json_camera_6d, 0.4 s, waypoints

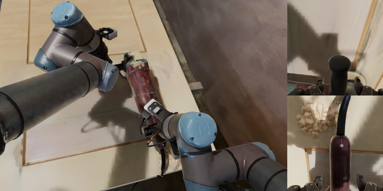R 47 110 731, -24 12 96, -94 20 -26, 67. L -126 -110 816, 28 35 89, -39 -81 44, 61. Camera 753, 12 -52 -85
{"right": {"position": [0.047, 0.110, 0.731], "rotation": [0.222, 0.973, -0.060, -0.944, 0.199, -0.261], "gripper": 0.067}, "left": {"position": [-0.126, -0.110, 0.816], "rotation": [-0.877, 0.472, 0.089, -0.391, -0.810, 0.438], "gripper": 0.061}}

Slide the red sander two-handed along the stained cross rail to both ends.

{"right": {"position": [0.045, 0.112, 0.741], "rotation": [0.223, 0.973, -0.062, -0.944, 0.199, -0.262], "gripper": 0.060}, "left": {"position": [-0.123, -0.106, 0.825], "rotation": [-0.877, 0.472, 0.089, -0.391, -0.809, 0.438], "gripper": 0.053}}
